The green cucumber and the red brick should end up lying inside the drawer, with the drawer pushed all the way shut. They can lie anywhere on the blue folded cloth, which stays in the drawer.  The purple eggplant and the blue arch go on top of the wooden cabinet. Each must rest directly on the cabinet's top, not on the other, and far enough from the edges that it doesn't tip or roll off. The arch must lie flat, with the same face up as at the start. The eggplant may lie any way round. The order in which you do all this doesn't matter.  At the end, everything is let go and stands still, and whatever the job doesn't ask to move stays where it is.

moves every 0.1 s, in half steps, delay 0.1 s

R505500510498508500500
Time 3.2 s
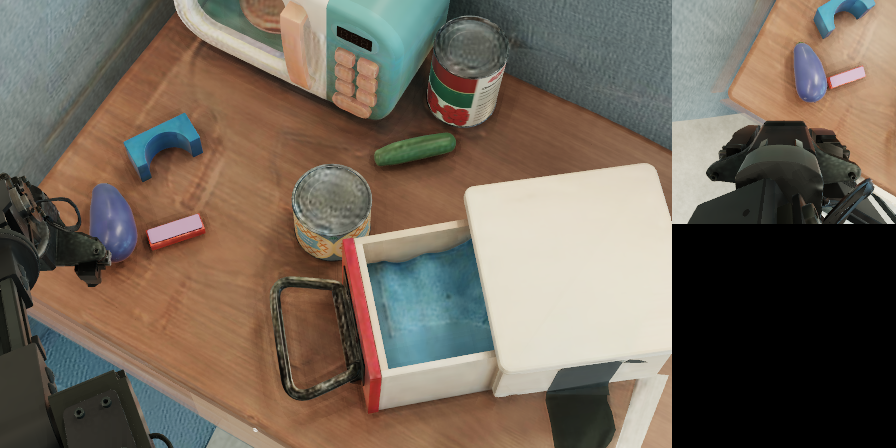C564 R442698336498598519400498499050

R515502519496516500500
R522504533496526500500
R528508540492538498500
R533506544490540499500
R533506544490538501500
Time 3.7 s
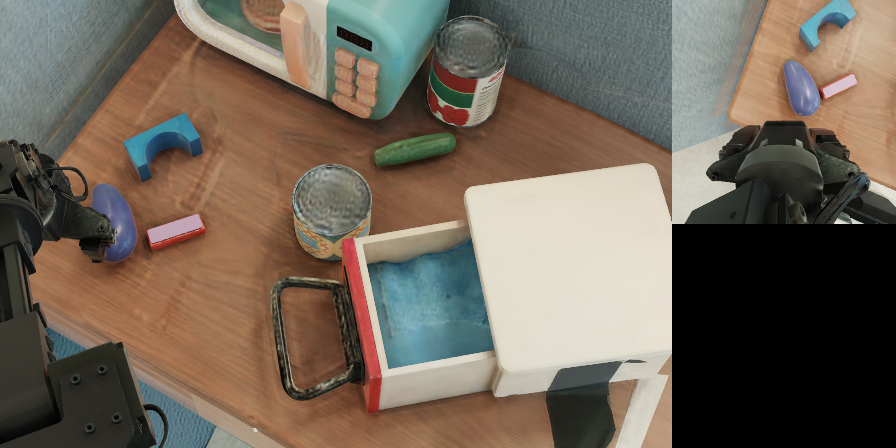C564 R444698343500598517401497516050

R533508546492540500500
R535510546492542500500
R533508544490540501500
R535508544490540503500
R533508544492540502500
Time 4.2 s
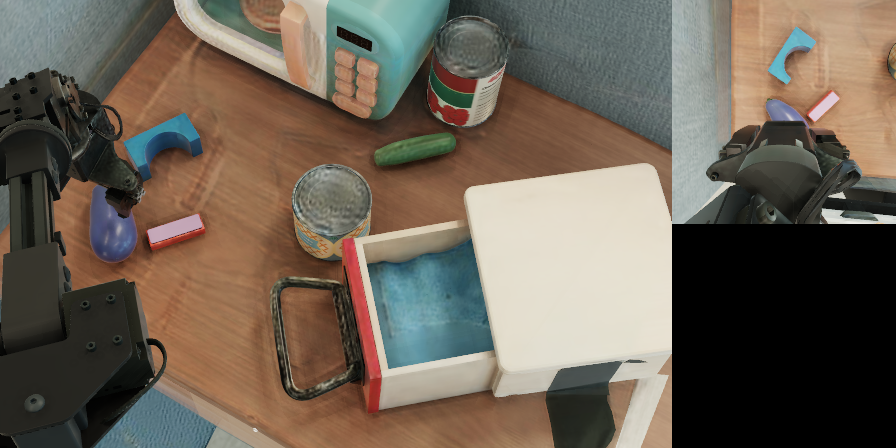C564 R450698355504599512412498547050

R533508544492540502500
R533508544492538504500
R533510542492538504500
R526510525494526502500
R523512521494522502500
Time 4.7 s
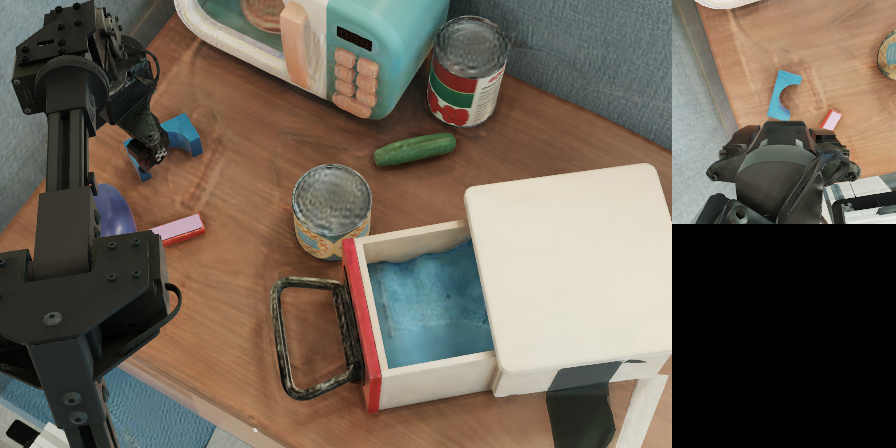C564 R455698366503600506430498571050

R519510523494524504500
R521512523496522504500
R521510515496518502500
R519514509496514500500
R514516507496510500500
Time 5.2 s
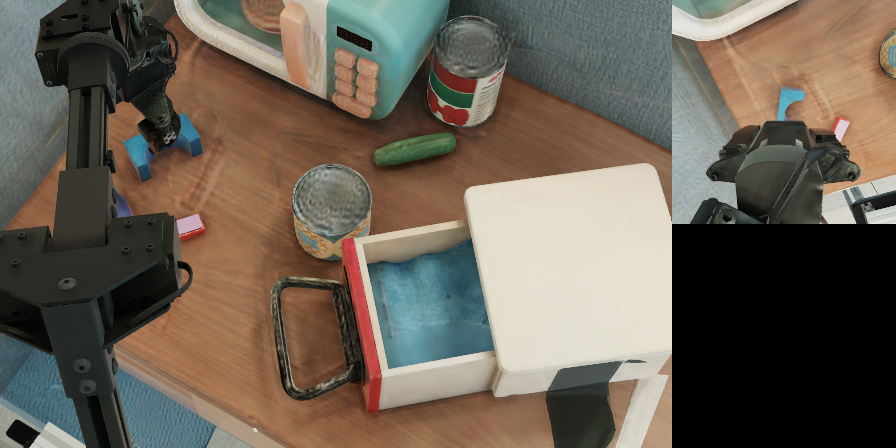C564 R457699371502600505441497580050

R514520505494508502500
R514520507496510502500
R516520507496510500500
R516514505496508500500
R514508501498506500500
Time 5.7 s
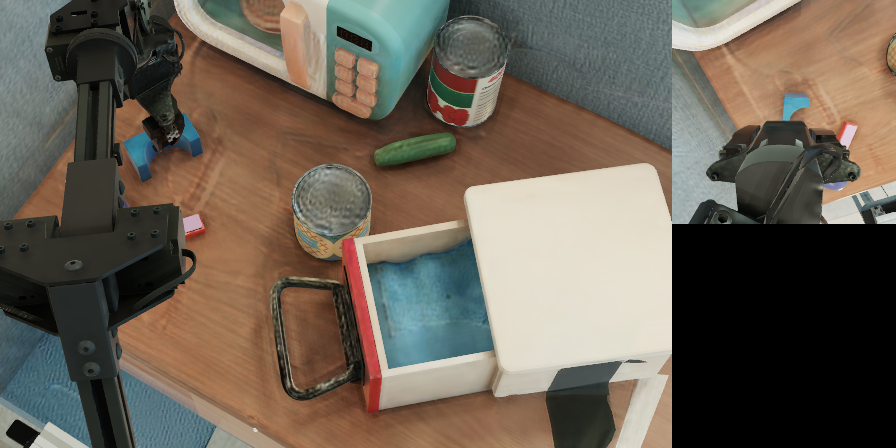C564 R457702373502600504444498583050

R512506497
R512506497
R512504499
R512504499
R510504499
R506504498
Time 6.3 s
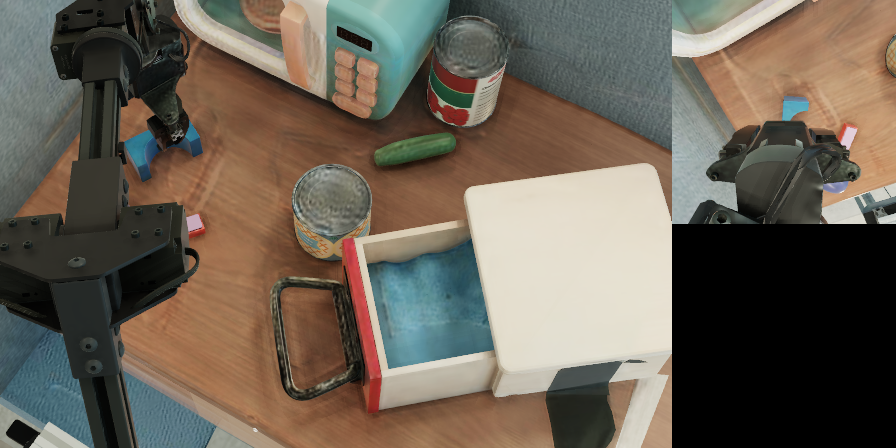C564 R459702373502600504446498584050

R502504498
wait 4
R498518498
R494532496500502502500
R494526496
R494524498
